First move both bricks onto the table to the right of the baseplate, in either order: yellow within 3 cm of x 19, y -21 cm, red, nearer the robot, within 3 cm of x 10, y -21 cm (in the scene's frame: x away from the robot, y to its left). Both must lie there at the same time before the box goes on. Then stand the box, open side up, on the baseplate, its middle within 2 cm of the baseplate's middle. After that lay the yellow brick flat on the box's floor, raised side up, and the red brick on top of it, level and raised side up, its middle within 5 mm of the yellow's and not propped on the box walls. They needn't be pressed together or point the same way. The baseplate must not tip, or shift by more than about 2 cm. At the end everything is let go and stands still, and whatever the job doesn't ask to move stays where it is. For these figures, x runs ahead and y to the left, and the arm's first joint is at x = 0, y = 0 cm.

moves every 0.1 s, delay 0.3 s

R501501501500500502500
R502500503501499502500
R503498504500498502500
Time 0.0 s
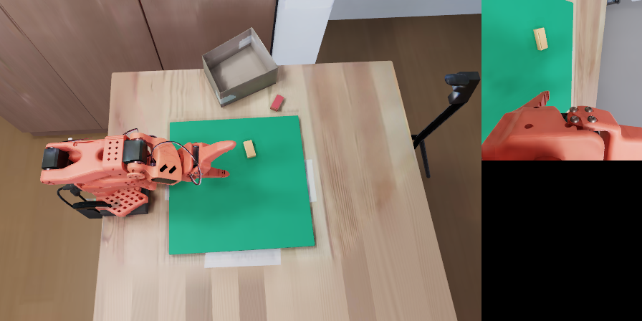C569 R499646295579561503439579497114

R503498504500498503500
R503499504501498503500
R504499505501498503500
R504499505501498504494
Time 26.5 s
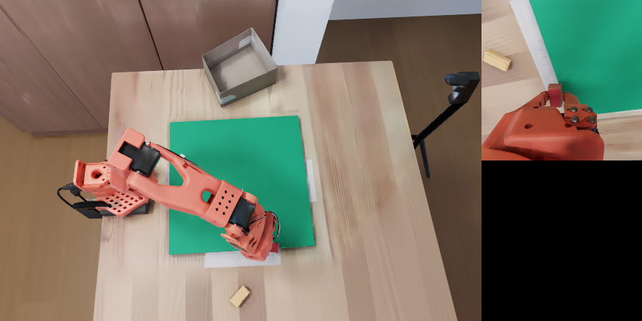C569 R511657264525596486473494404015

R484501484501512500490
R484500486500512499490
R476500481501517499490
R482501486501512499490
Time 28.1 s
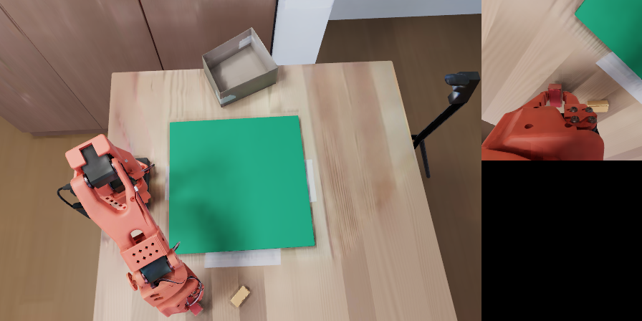C569 R483661244516595474426494433015

R499509501
R498507501
R499506501
R499504500
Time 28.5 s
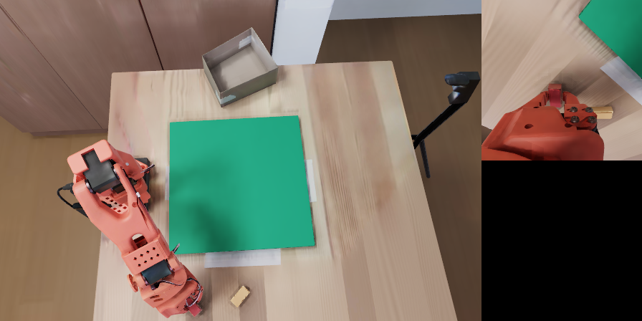C569 R483664244516595474426494433015

R499502500
R499502500
R499502501
R499502500
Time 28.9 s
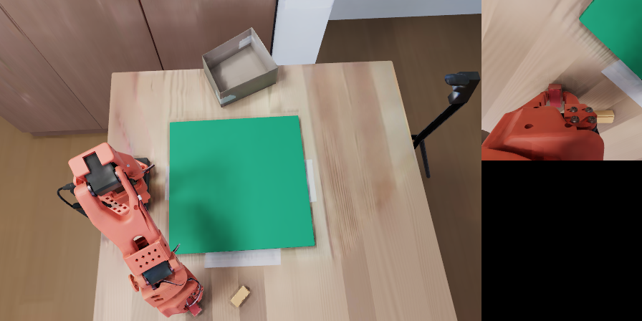C569 R483665244515595474426494433015

hold
hold
hold
hold
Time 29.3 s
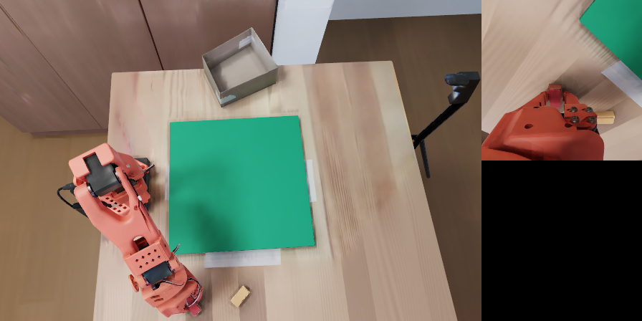C569 R482665244515596475426494433015

R500500501500500500514
R500500500500500500514
R500500501500500500512
hold
hold
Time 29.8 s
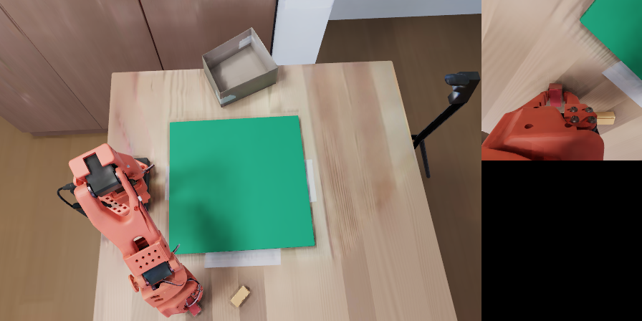C569 R482665244515596474426494433025

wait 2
R500492500
R500483500
R504479501501500499500
R509479503
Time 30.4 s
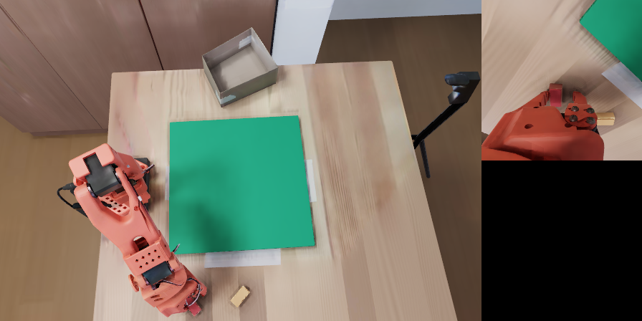C569 R482665245515596475426494433027

R519482511502502497500
R527486518504503496500
R518492511503501498500
R516494513503501498500
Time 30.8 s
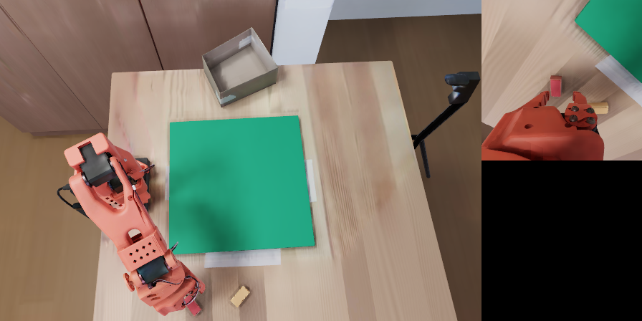C569 R483658246514596478425496434027

R522495522505502498500
R518496517503500499500
R515496517503501499500
R520496525505503499500
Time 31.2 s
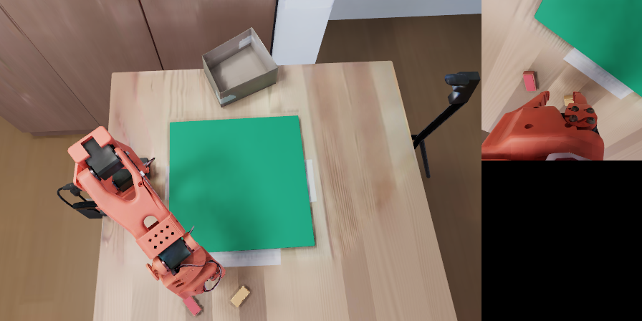C569 R493656255516597484423503437027

R515497519503501499500
R512496519503501499500
R515496527505503500500
R512496520503501500500
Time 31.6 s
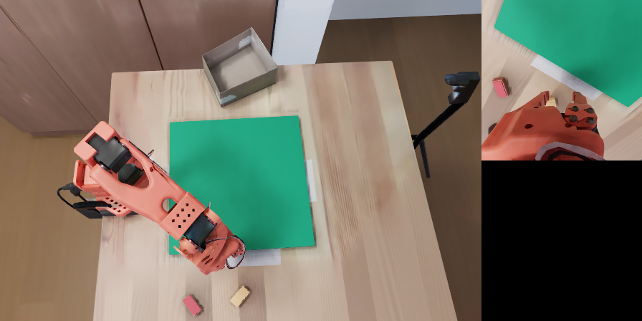C569 R499654262518598488422506438027

R510496519503501500500
R513495529504503501500
R510496521
R507498521503502501500
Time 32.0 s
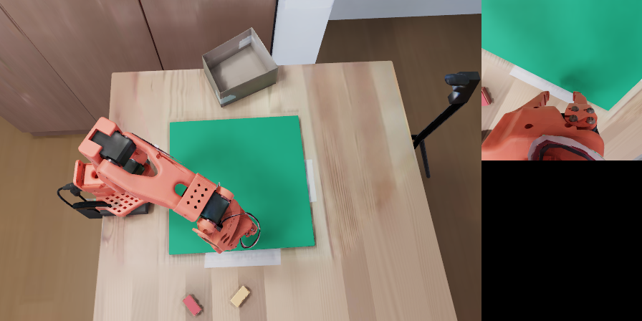C569 R504653271517598492419509442027

R508497531504503502500
R506497522
R504497522502501502500
R504497531503504503500
